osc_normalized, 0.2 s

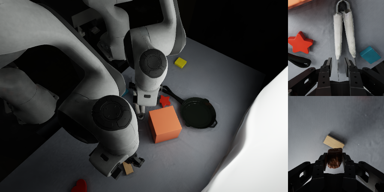R 448 -136 95, 0 0 -100, -100 -9 0, 31. L 303 109 83, -30 23 -92, -75 -65 8, 26. Camera 585 -200 701, -36 39 -84, 73 68 0

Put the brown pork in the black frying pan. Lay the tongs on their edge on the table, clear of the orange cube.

[0.002, -0.008, -0.002, 0.000, 0.000, 0.000, 1.00, -0.016, -0.016, -0.009, 0.053, -0.040, -0.002, 0.38]
